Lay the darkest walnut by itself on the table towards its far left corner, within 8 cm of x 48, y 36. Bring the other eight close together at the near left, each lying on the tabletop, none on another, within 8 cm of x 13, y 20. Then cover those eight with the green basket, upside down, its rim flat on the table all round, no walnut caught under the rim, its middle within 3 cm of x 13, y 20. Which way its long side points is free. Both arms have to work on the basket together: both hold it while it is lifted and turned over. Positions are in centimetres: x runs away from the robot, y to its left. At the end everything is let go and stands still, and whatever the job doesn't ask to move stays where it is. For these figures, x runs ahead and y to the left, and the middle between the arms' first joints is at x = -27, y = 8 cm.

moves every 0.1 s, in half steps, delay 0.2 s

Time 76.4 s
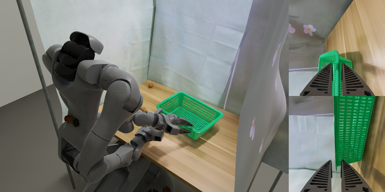C534 R527712523545497589500600503029e444664392 L564708481584547528463586466028e425678490

R504498507 L504508507
R505498509500504500500 L505510509
R502498506502502499495 L504510507500500503495
R498500504502500499495e512506490 L501506504500500503495
R498498501500500500489e514506486 L500506503498500501489
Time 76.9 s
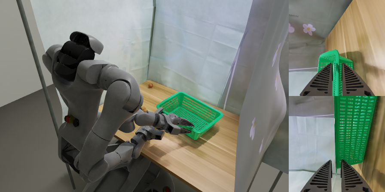C534 R528712525547497588499600503028e444664393 L565709482584547527463586466028e426678491

R502498499499500498489 L500504503500500500489
R502498499499500498490 L500504503500500500490
R500498500500500500492 L497506503498500501492
R500500500500500500494 L498506501498500501494
R500500500500500500495 L498504501500500500494
